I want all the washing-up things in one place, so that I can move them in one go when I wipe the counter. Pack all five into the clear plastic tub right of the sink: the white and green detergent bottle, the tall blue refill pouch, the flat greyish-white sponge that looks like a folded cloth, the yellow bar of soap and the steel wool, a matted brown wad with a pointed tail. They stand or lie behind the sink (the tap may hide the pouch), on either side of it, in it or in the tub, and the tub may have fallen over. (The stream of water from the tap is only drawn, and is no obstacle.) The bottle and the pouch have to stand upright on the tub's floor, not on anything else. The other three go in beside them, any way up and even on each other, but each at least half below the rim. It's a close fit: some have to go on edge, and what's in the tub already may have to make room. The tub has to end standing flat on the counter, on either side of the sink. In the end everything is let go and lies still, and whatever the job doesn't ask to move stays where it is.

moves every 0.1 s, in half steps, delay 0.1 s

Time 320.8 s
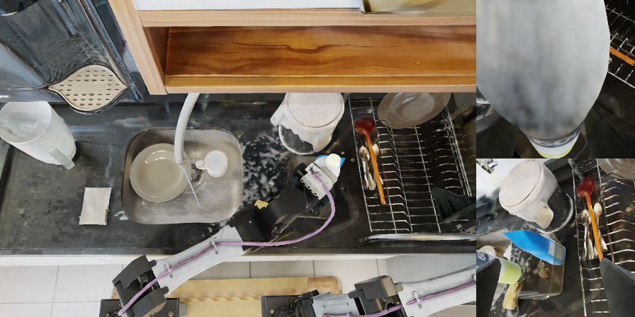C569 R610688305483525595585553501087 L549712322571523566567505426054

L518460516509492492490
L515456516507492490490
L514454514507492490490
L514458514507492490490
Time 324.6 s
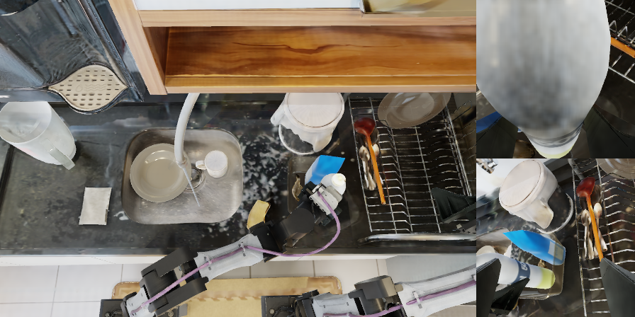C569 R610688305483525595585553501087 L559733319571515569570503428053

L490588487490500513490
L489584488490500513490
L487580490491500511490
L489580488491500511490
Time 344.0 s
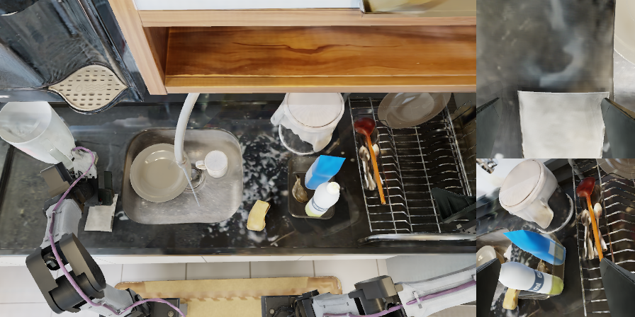C569 R610688305483525595585553501087 L387772328503584555600499496086

L509484483
L507486485
L506492486
L506496489
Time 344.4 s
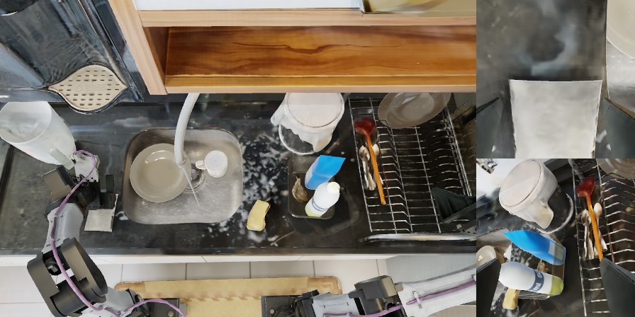C569 R610688305483525595585553501087 L389772326503584554600499496086

L502494493
L500490497
L499488499
L499488499
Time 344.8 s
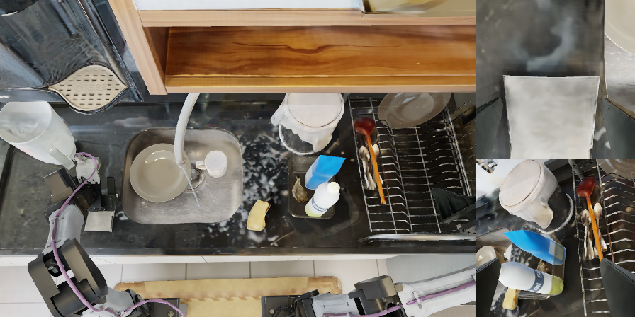C569 R610688305483525595585553501087 L389773325503584554600498496086

L499488499
L499490499
L499494499
hold
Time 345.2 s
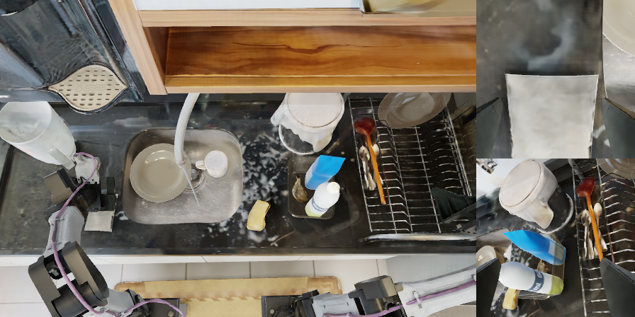C569 R610688305483525595585553501087 L389772325503583555600499496086

hold
hold
L499506499
L500512497
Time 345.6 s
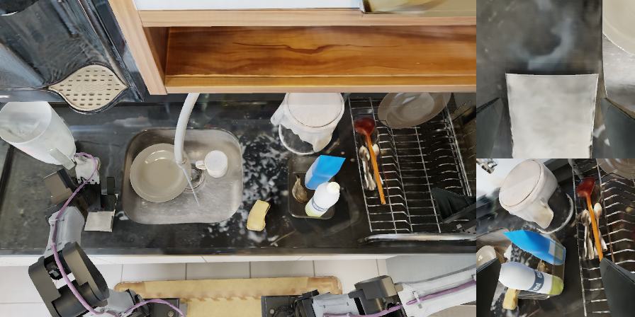C569 R610688305483525595585553501087 L389772325503583555600500496086

L502518496
L502520496
L502516496
L502520496
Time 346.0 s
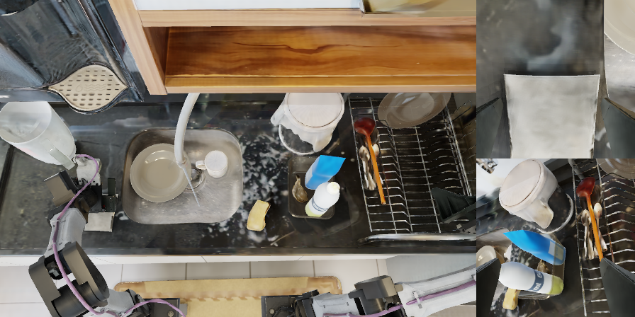C569 R610688305483525595585553501087 L389773325502583556600501495086

L502524496
L502522496
L502524496
L502526496494500497500
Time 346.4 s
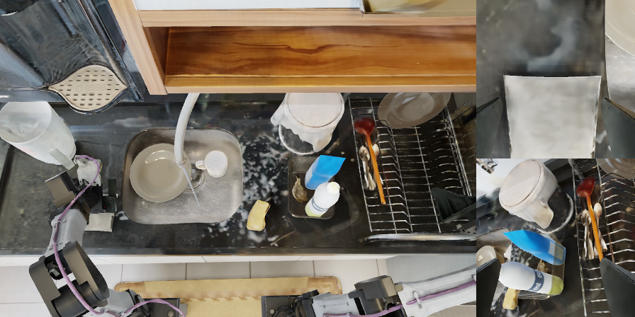C569 R610688305483525595585553501087 L389774325502582557600501495086

L503526494494500497500
L503526494493500496500
L503526492493500496500
L503524494493500496500
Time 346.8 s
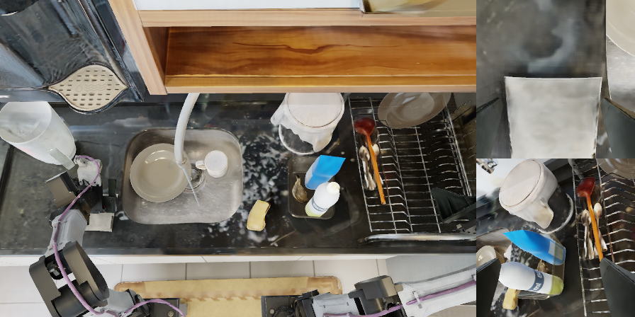C569 R610688305483525595585553501087 L389774325501582558600502495086

L503524494493500496500
L503524494493500496500
L502518496
L500508497
L501508499
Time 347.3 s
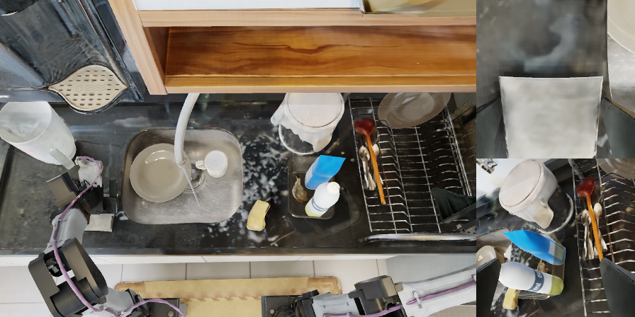C569 R610688305483525595585553501087 L390776324502583556600500495086

L500508497
L499506499
L500506500497500500460
L500506500497498500460
L500506497497498500460
L500506497497498500460
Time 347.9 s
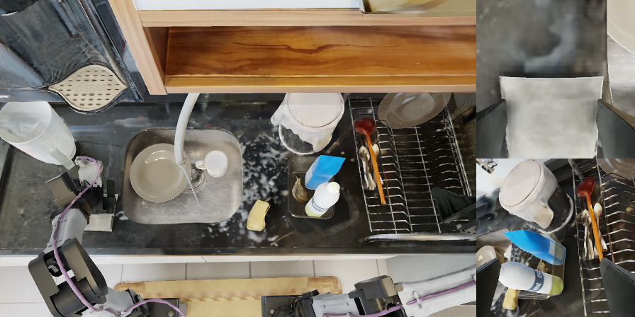C569 R610688305483525595585553501087 L390776324503582556600500495074

L500506497497498500460
L500506497
L500506497
L500508497
L500506497
L500506497
L500506497
L500506497
L500506497
L503468483
L508430468500500500490
L525400462508506500490
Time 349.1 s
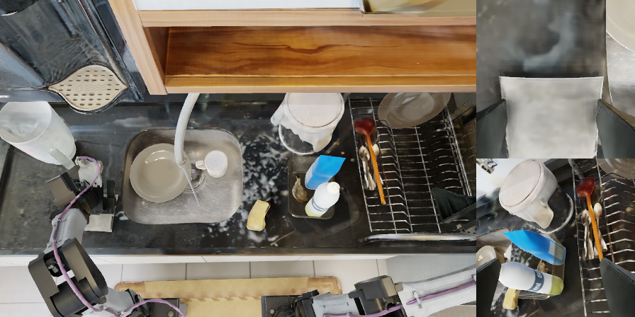C569 R610688305483525595585553501087 L391776322504584554600498495074

L533378477523514503490
L564378489534526501490
L592396489535534497490
L605420491531534495490
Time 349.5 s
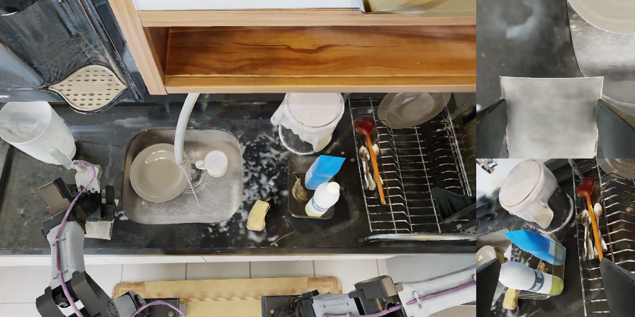C569 R610688305483525595585553501087 L397761316508581559599498489074

L608438494527532496490
L602446494524528496490
L571460493516518496490
L569462494517516495490
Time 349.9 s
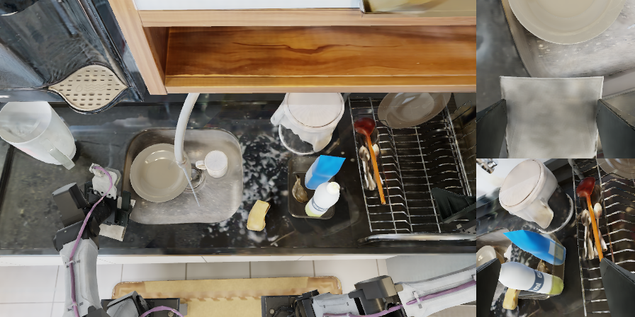C569 R610688305483525595585553501087 L410753315519573565596499473074

L578464492516516493490
L595458489520518492490
L569460494519512493490
L568464493517512492490
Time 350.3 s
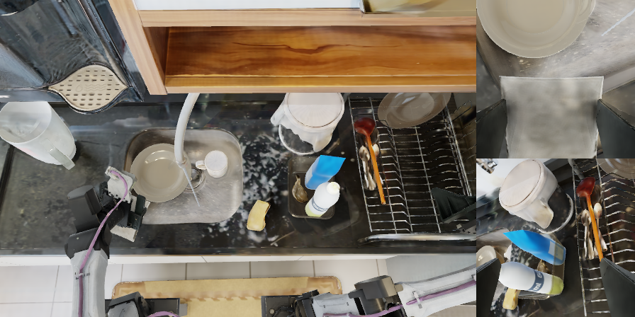C569 R610688305483525595585553501087 L423749315528568568593500462074

L577468493519514490490
L591464491520518489490
L568468490516512490490
L565468490514510489490
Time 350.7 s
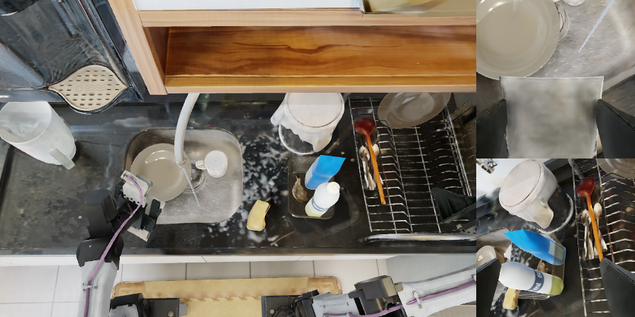C569 R610688305483525595585553501087 L434746314536562570589500454074

L572468489516512488490
L585464488519516485490
L560470490514508489490
L560472490513508488490
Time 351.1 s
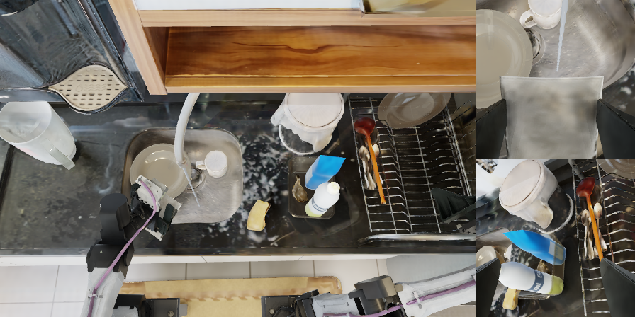C569 R610688305483525595585553501087 L448742314548553570583500444074

L567470492516510485490
L581464489517514483490
L555470488512508486490
L555468488510508485490
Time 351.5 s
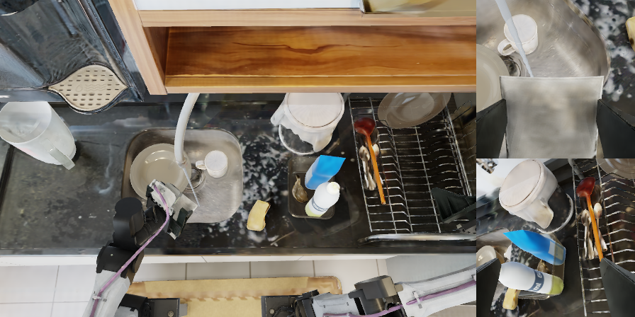C569 R610688305483525595585553501087 L459739313558544568576499435074

L562464493513510482490
L578460489516516479490
L554476490507508485490
L554480490503510486490
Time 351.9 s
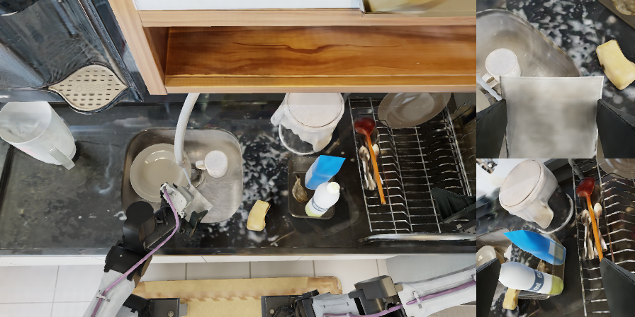C569 R610688305483525595585553501087 L471734313568533566570499428074

L564472494506512483490
L577462493510516479490
L554468493507510485490
L554468493506510483490
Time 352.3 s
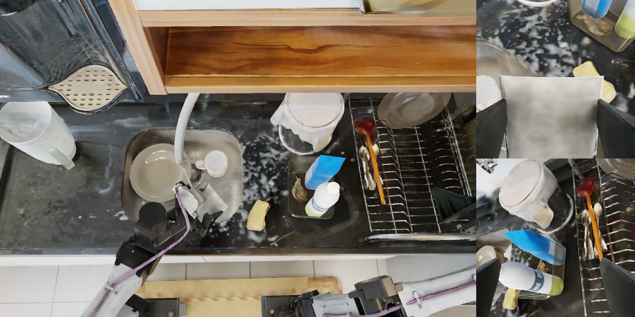C569 R610688305483525595585553501087 L481731312576525560563498422074

L567460497509514480490
L581456497509518478490
L557462496505514485490
L559450498507516482490
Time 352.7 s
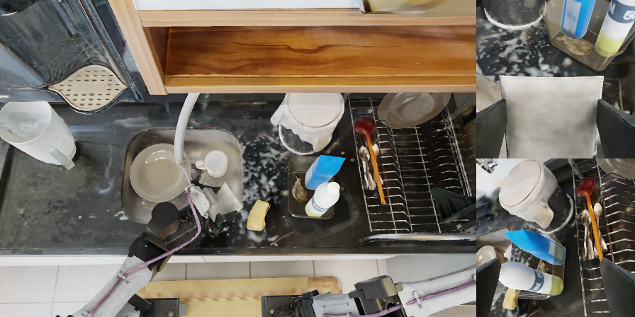C569 R610688305483525595585553501087 L492730313582518554556496417074

L573430504513520476490
L590426505515526475490
L565442499509520480490
L565446499507522482490
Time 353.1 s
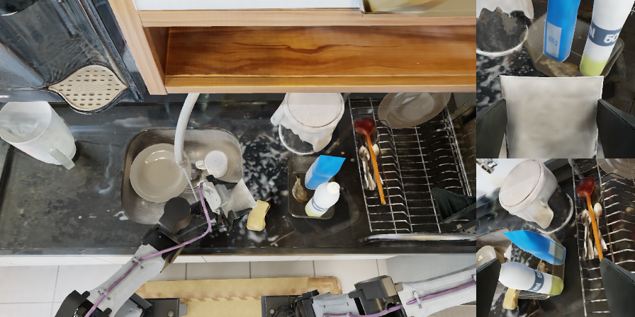C569 R610688305483525595585553501087 L502727315588509547547496412074

L575442503510524479490
L592440506512530475490
L595452503509532478490
L595460503508534479490
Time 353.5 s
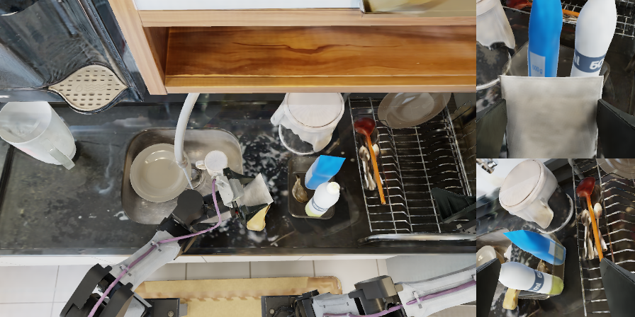C569 R610688305483525595585553501087 L514724318593499536536497407074

L588462502507534482490
L588468502507536482490
L582472499506538483490
L575476495505536485490
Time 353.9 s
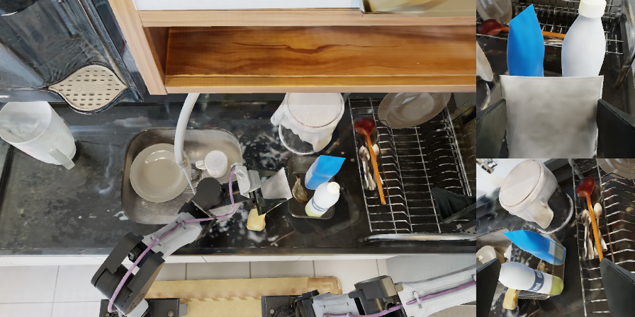C569 R610688305483525595585553501087 L528725321597491520520498402074

L553474488503528489490
L544472485503524489490
L543468487504522490490
L541472491503520492490
